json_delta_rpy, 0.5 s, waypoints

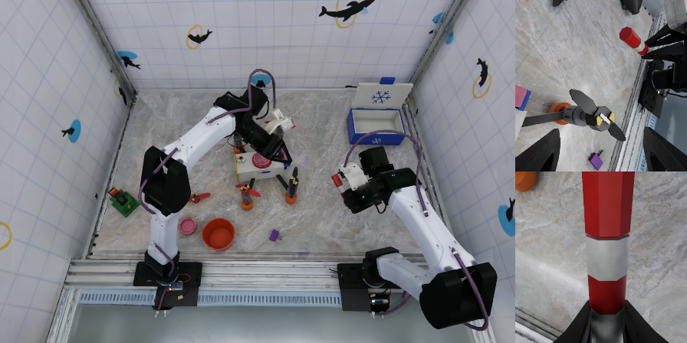R 193 -238 122, 23 19 -96, 47 -88 -6, 20. L 297 -42 200, -25 -72 -65, -68 -35 64, 57. Camera -172 14 950, 49 2 -87, 1 -100 -2

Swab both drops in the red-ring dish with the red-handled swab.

{"right": {"position": {"x": 3.9, "y": -0.5, "z": 20.4}, "rotation": {"roll": 1.8, "pitch": -5.4, "yaw": 21.5}, "grip": 0.00}, "left": {"position": {"x": -22.4, "y": -58.5, "z": 10.5}, "rotation": {"roll": -0.9, "pitch": 21.5, "yaw": 5.8}, "grip": 0.54}}
